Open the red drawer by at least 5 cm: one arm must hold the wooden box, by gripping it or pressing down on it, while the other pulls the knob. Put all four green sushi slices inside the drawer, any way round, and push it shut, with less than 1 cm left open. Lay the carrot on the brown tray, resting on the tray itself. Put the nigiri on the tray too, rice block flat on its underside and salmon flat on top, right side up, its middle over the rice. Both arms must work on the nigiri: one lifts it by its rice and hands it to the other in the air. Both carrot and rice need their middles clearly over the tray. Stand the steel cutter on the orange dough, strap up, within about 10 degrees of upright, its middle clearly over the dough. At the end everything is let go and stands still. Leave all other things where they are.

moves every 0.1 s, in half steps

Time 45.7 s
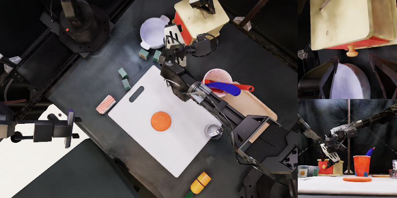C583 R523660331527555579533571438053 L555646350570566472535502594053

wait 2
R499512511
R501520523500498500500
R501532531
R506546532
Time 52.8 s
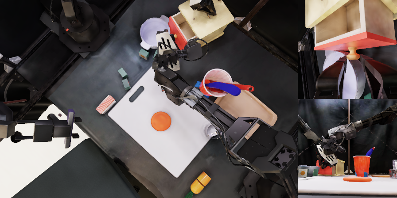C583 R516664329524556580536571440023 L556647349572563472536501593053

R478502493 L491526502500500506500
R487498498 L490526504501500507500
R492502499 L491526502501500507500
R494502500 L490526501501502507500
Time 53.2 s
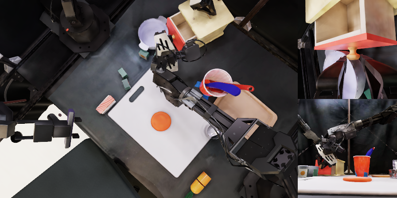C583 R514664328522556580536571440023 L556647349572563472535502594053

R494502500 L490526501502502506500
R494500500 L491526502
R496500498 L490526501
L492526499
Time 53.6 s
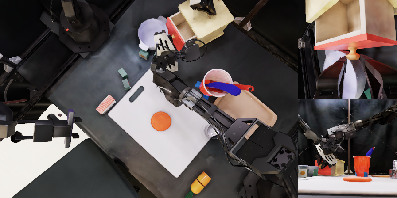C583 R514664328522556580536572440023 L556647349572563472535501594053

R495500497 L493524501
R492500497 L492526499
R490500495 L492526499
R489498494 L492526499
R495500497 L492526499
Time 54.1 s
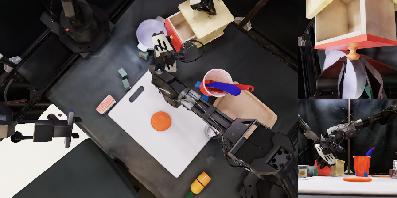C583 R512664327521555581537572441023 L556647349572563472535501594053

L492526499
L492526499
L492526499
R504500502 L490526501501502507500
L490526501
R504500502 L490526498500502506500
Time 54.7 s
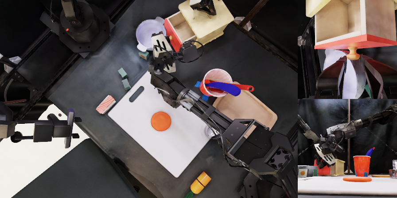C583 R512664327521555581537572441023 L556647349572563472535501594053

L492526499
L492526499
L490528498501500507500
L490526501502500506500
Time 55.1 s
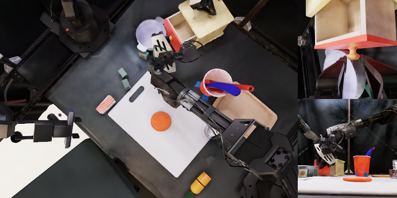C583 R511664327521555581537572441023 L556647349572563472535502594053

R502500499500502500524 L492526499502502506500
R502500499500502500524 L492526499502502506500
R503498500500502500519 L492526499
L492524499
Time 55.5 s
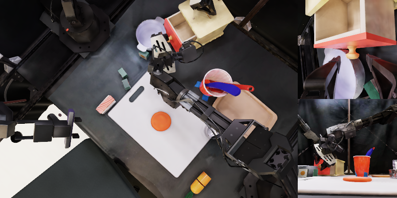C583 R511664327521556580538571441045 L556647349572563472535501594053

R503498503 L492526499502502506500
R503498503 L492526499501500507500
L489526499501502507500
R501478477 L490528498501502507500
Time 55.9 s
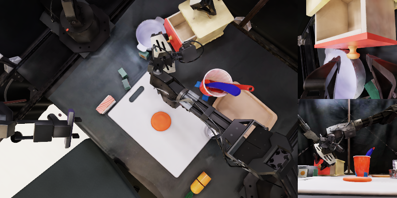C583 R511664327521555580538571441045 L556647350572563472535502594053

R497458452 L490528498502502506500
R502444405494498500500 L490526501502502506500
R504442368489494496500 L492526499502502506500
R514460346483492493500 L492526499502502506500
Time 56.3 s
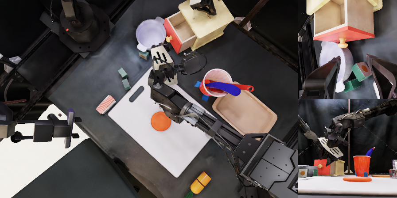C583 R512658310522559578540567438045 L556647350572563472535502594053

R526476342479494489500 L492526499502502506500
R532488342475492487500 L492526499502502506500
R536494341473492487500 L492526499502502506500
R535496339471490485500 L490528498502502506500
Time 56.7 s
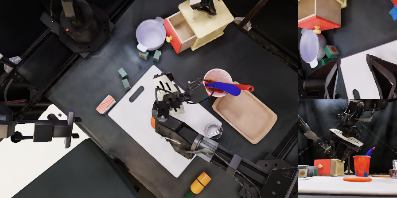C583 R516656283522568569548554431045 L556647349572563472535502594053

R537498339471490485500 L490528498501502507500
R538502337468488485505 L492526499502502506500
R539502338468488485505 L492526499502502506500
R537502339468488485500 L490528498501502507500
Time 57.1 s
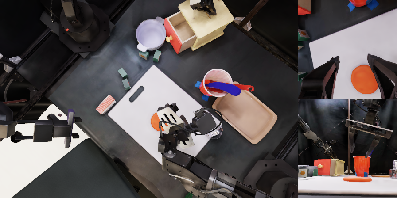C583 R520655255523578558557538427049 L556647350572563472535502594053

R537504339468488485500 L490526498502502506500
R539506338468488485500 L492524499
R542506338467488487500 L490526498502502506500
R542506338470486487500 L490526501502502506500
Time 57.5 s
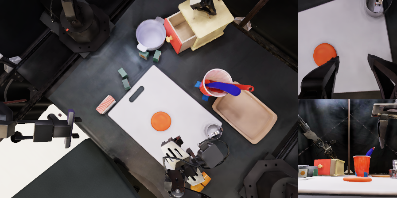C583 R525654227524586544565520426049 L556647350572563472535502594053

R543506340471488488500 L492524499
R543508343474488488500 L492524499
R541508344474490488500 L492524499
R543522364479492489500 L492526499502502506500
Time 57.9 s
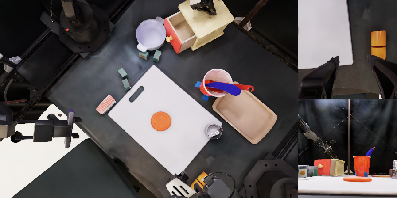C583 R529654200524591532572506430049 L556647350572563472535502594053

R546538383484494490500 L490528498501502507500
R543554433492498494500 L490528498501502507500
R539566471496502495500 L490528498502502506500
R527548495 L490528501502502506500
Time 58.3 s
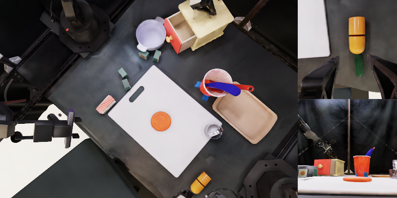C583 R534660188524593528574502432049 L556647349572563472535502594053

R523532501500504494500 L490526501502502506500
R517520501500504494500 L492524499
R517516501502502493500 L490526498500502506500
R517516501502502493500 L492524499
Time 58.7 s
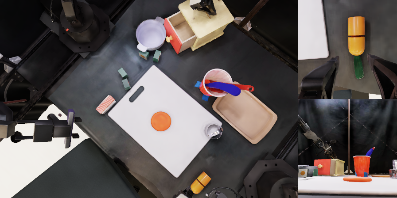C583 R535662188524593528574501432049 L556647349572563472535501594053

R517516501502504493500 L492526499500500506500
R513512502500502494500 L492524499501500507500
R508506501 L492524499501500507500
R504502499 L490526501502502506500
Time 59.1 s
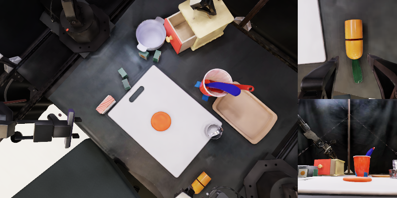C583 R536663189526592528573500431049 L556647350572563472534502594053

L492526499502504506500
L490526498502502506500
L490526498502502506500
L490526498502502506500
R510504502 L485494495502502506500
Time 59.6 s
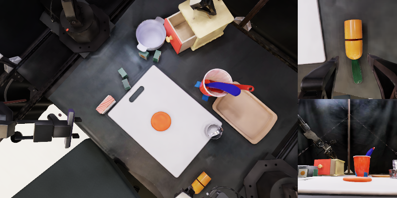C583 R537664189527592528573500431049 L556647350572564472535502594053

R518508508500496500500 L477462489502502506500
R514506507 L438454456513510512500
R504498505 L409448423522518516500
R498496501 L385470399530528519500
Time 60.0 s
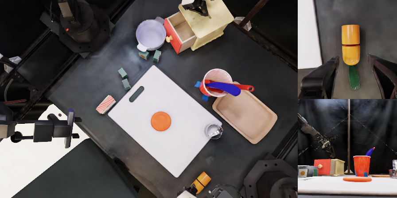C583 R539665189527592528574499432049 L545641342565572474539498592053

R496494501 L376488396535530522500
R496494501 L372502402537532526500
R496494501 L372504402538536528500
R502514506 L372506405536538529500
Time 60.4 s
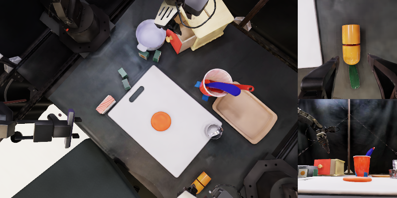C583 R539665189527592528574499433049 L526639326550584478554490583053

R508534512 L373508407535540531500
R510544515 L371512408531540532500
R512548516 L371518408529538533500
R511532512 L374528408526538533495
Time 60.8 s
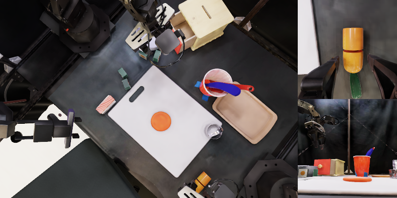C583 R540671191525593528575500434049 L500641307526596486577489563052

R508518506 L377538408525538531495
R504508505 L384554410519536531500
R503506503 L388564412518534530500
R503504503502504499460 L406576426513524523500
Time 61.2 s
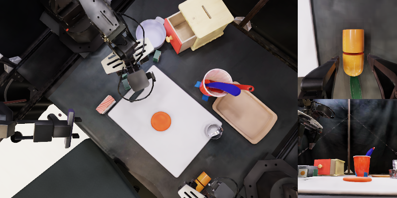C583 R541672191525593528575500434043 L480649292507600493590497544049

R503504503502504499460 L420584440510518520500
R503502503502502499465 L451584463506510510500
R503502503502502499465 L473582481505504506500
R503502503502502499465 L488554495
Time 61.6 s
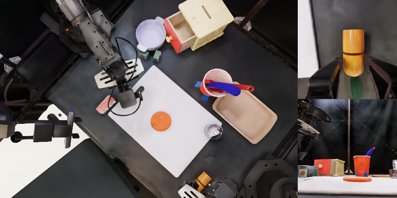C583 R541672191525592528574500433037 L472661285501600495592501538049

L493530501
L494514502
L494512502
L494510502
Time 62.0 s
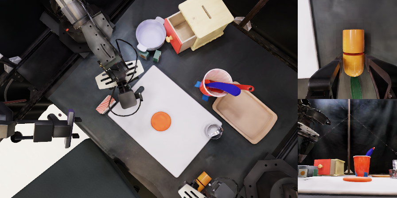C583 R541672192525592529574500433037 L472663285500600496592501539049

L494510502
L494508502
L498504501
hold
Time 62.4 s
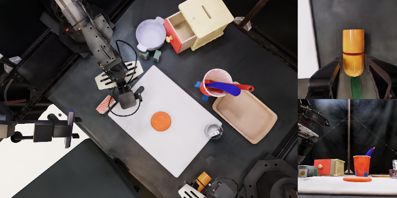C583 R541673192525592529574500433037 L471664285500600497592501539049

hold
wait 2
R505470503 L502514499
R508438506 L503528497
R533410522490472501490 L503534497
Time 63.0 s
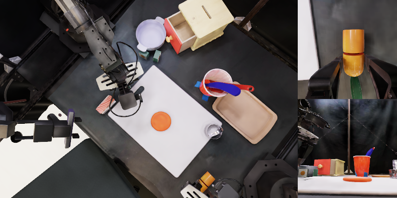C583 R543667193527592529576499435037 L471667285500600497592501539049

R550396536480446504490 L503534500
R576414556477428507490 L503522500500500500460
R589438565478422509490 L501510502500500500460
R587462572481420509490 L500502503500500500465
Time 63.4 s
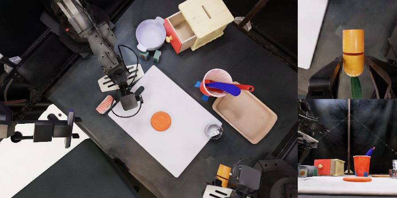C583 R557653203512596525597494476037 L472670285500600497592501539020

R579476572484420509490 L500502503500500500481
R568486571489426509490 L500502503500500500481
R558492569494432511490 L500502503500500500481
R548496564496436511490
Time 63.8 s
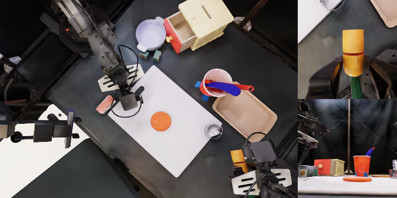C583 R570651216497598520597498525037 L472670285500600497592501539020

R543498564498440510490
R537500563499444511490
R533502564501446513490
R529504570503448513490
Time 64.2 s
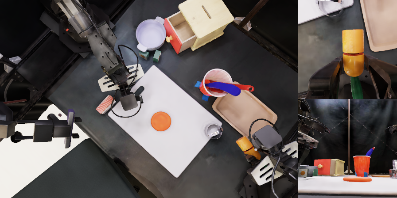C583 R579651227485597517580502560037 L472670285500600497592501539020

R526508573505446514490
R525512580505444514490
R523514589509442516490
R520522602513440518490
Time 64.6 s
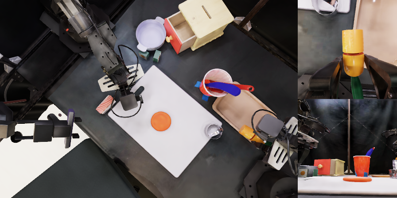C583 R585655239474596511550504587037 L472670285500600497592501539020

R520532608514440519490
R515550590515454517490
R508564570512466514490
R500558545511484509490
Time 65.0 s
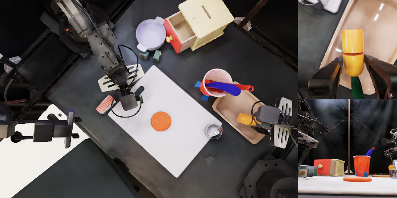C583 R588666251464593506522502598037 L472670285500600497592501539020

R497548530507496505490
R497526518
R497512508
R497502505
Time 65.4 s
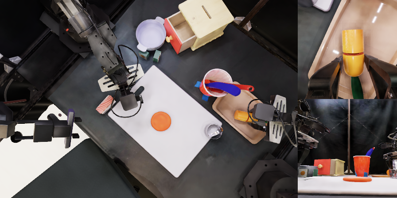C583 R588670254463593508521500598037 L472670285500600497592501539020

R495500504
R495498504
R497498505
R497498505
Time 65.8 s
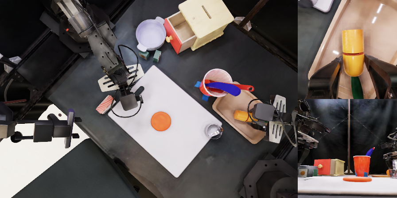C583 R588670254463592508521500598037 L472670285500600497592501539020

R498498504
hold
hold
R498498501500500500514
R500498503500500500514
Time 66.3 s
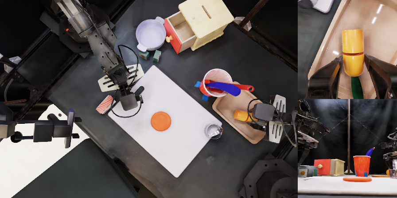C583 R588670254462592508521500598042 L472670285500600497592501539020

R501500502500500500512
hold
hold
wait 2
R498466501 L502470493
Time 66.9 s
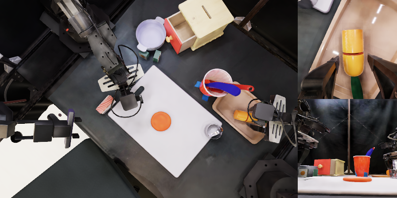C583 R588670254462592508521500598049 L472670285500600497592501539020

R500432500 L505438482
R501388502506480489500 L527392485496476498490
R502362499510462478500 L544360493490452495490
R459378480512440465500 L564354524488430495490
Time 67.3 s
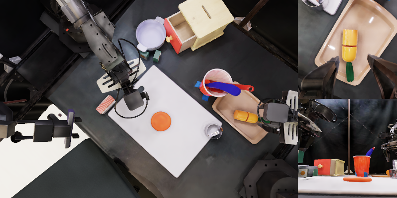C583 R588652254469595506507496600049 L475655284500600497584502555020

R416406462511426458500 L578360549488418495490
R380450448508418458496 L592384571486412496490
R369476445504420459500 L598400581483410496490
R381510450502438469500 L606430593482408497490
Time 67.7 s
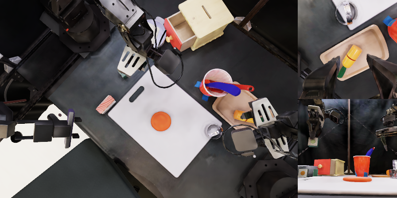C583 R570643247488599501465495594046 L489639294503600492549505587020

R396530458500454476500 L610450598482406497490
R436546476499476487500 L614468602482406500490
R463556488502490496500 L617480603482410500490
R486538499 L615490601483418502490
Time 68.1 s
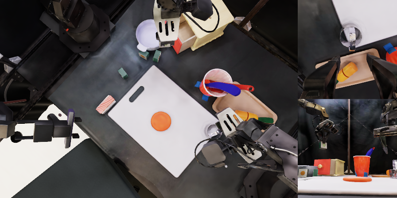C583 R556650242498600499447500584046 L508634312508599486494514599020

R497522497 L614490600483424502490
R502508493 L595506584487442501490
R502506493 L579522572489456499490
R502506493 L551532540495476497490
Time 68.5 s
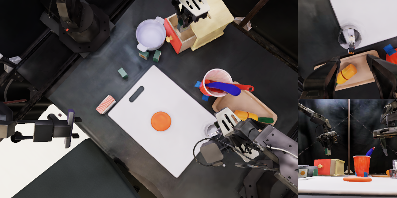C583 R556652242498600499447499585046 L525638329512598483454521587020

R502504493 L530534519497490497490
R502502496 L517518504
L506508500
hold
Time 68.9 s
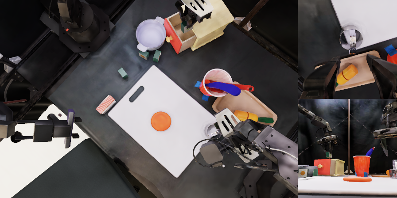C583 R556652242499600499447500585046 L528642330513598483452522585020

hold
L500494503
L500494503
L501496502
L501496502
L501494502
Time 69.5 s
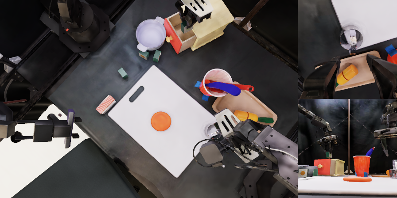C583 R556652241499600499447500585046 L528642330513598482452522585020

L501496502
L501496502
L501496502
L501496502
L501496502
L500496500
L500496500
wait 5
L500506500
L499512498
L496514498
L495518497
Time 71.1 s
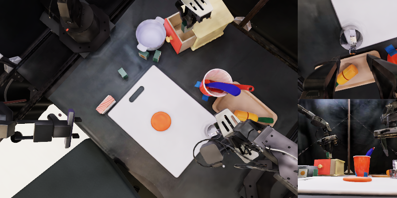C583 R556652241499600499447500585046 L528642331514597482453522585020

L495520497
L495520497
L495522497
L495524497
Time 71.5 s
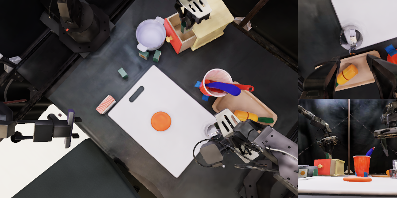C583 R556652241499600499447500585046 L528644331515597482452523585020

L495524497
L496524495
L497526497
L496528498
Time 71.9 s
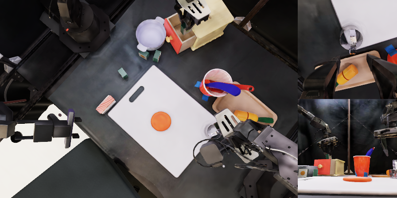C583 R556652241499600499447500585046 L528646330516597482453523585020

L493532498
L495534497
L495532497
L495532497
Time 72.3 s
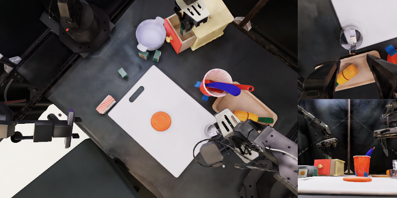C583 R556652241499600499447500585046 L528648330516597482453523585020

L495532497
L495530497
L496530495
L495534497
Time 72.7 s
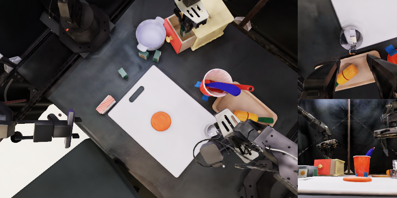C583 R556652241499600499447500585046 L528650330516597482453523585020

L495530497
L493532495
L493532495
L493530495
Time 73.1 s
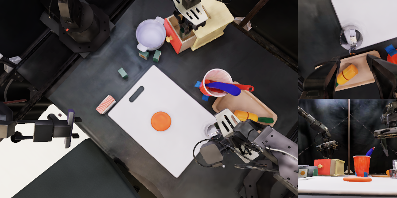C583 R556652241499600499447500585046 L528653330516597482452523585020

L493532495
L493532495
L493530495
L493532495
